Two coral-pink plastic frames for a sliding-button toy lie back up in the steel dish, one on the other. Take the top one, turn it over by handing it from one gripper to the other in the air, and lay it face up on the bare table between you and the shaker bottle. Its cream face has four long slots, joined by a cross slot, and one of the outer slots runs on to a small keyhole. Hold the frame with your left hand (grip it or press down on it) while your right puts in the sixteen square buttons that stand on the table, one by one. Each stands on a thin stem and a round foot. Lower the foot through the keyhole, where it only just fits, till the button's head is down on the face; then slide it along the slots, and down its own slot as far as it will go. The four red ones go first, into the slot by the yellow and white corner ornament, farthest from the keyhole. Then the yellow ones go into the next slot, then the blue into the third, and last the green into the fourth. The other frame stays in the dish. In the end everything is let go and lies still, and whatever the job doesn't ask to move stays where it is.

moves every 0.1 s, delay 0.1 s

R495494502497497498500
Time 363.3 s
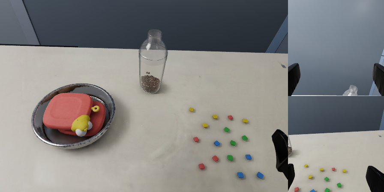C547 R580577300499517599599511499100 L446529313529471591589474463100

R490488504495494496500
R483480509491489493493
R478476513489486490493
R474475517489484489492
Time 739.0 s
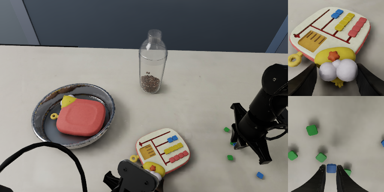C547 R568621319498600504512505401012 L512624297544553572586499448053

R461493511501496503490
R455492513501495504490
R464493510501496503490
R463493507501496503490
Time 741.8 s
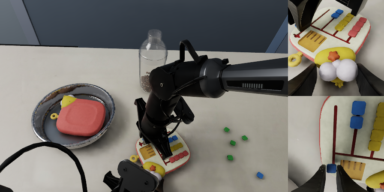C547 R507620319483598511542517411013 L512624297544553572586499448053

R488497499
R490496500
R491496500
R491495500
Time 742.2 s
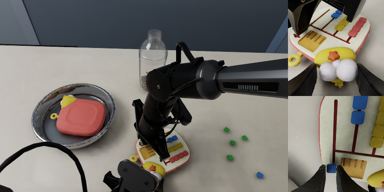C547 R505620319483598511542518411013 L512624297544553572586499448053

R493496500
R495498500
R498499500
hold
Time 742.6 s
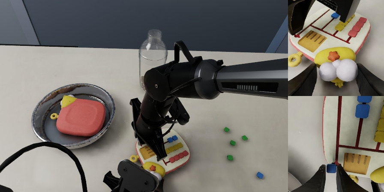C547 R504619319481598512541519411013 L512624297544553572586499448053

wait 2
R500501498
R500503497
R500504497
R501505497
R503506496
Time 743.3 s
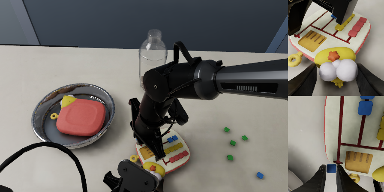C547 R503619319480597513541520411013 L512624297544553572586499448053

R504507495
R506506494
R507505493
R508504493
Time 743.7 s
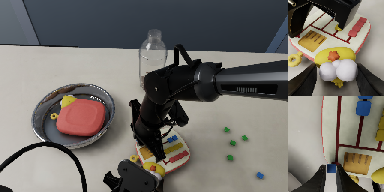C547 R504621318481597512541519411013 L512624297544553572586499448053

R507502493
R508502493
R507502493
R506502495
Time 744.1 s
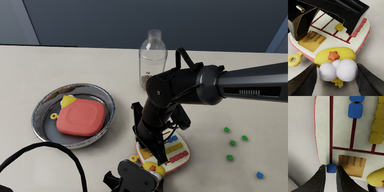C547 R505621317480597513540520411013 L512625297544553572586499448053

R505503495
R504504496494499494490
R504504496489498488490
R504503498486498484490
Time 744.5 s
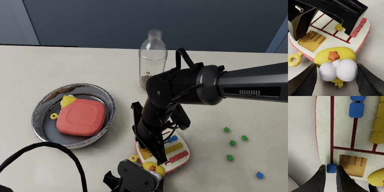C547 R504621317482598511541518410013 L512625297544553572586499449053

R505503499485498483490
R507502500489499487490
R510502501494499492490
R512502501497500495490
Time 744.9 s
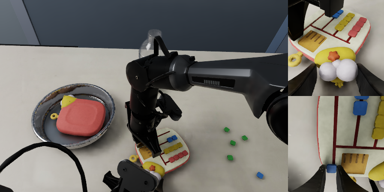C547 R503622318495600497543499410013 L511625297544553572586499449053

R512502501498499497490
R512502500498499497490
R511502500498500497490
R510502500499499497490
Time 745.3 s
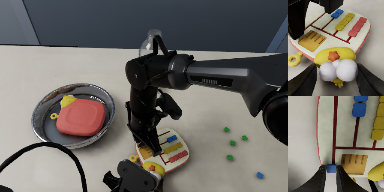C547 R504622318495600497543499410013 L511625297544553572586499449053

R510502499499499497490
R509502499499499497490
R508502499499499497490
R507501499
R505501499
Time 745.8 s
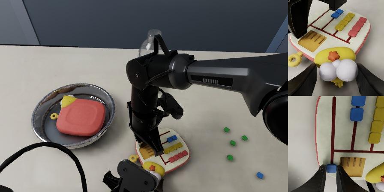C547 R505622318497600496543498410013 L511625297544553572586499449053

R502501499
hold
R501501499
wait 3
R503500501
R505499502
R509499504
R513498506
